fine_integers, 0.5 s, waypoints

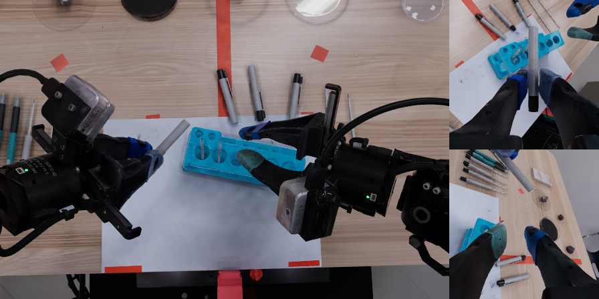R 232 -17 173, 34 88 -33, 82 -11 56, 17. L 222 77 184, 30 -71 -64, -63 -65 42, 9. Camera 157 8 698, 13 -1 -99, -3 -100 0
23196,-1684,17284,-14132,-18556,-15886,1739,22165,7748,18375,22732,-6839,7109,906

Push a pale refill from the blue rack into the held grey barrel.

21549,-2488,13692,-18645,-11777,-14943,1665,22156,7753,18355,22727,-6836,7131,0
